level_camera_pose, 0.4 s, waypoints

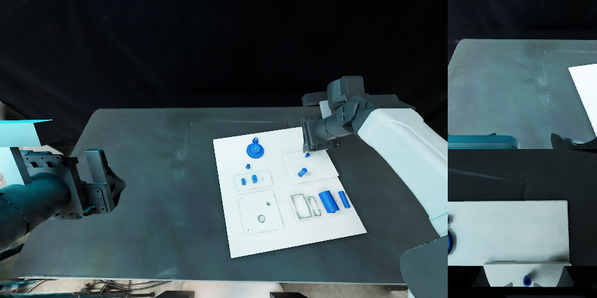R 262 487 281, -6 92 40, 99 0 15, 28. L -243 319 109, -1 67 75, 100 1 1, 74. Camera 552, -2 86 51, 100 2 0
R566622320494592540599500515028 L439580277499567575600501501074

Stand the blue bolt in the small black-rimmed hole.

R567628320495593536599499516027
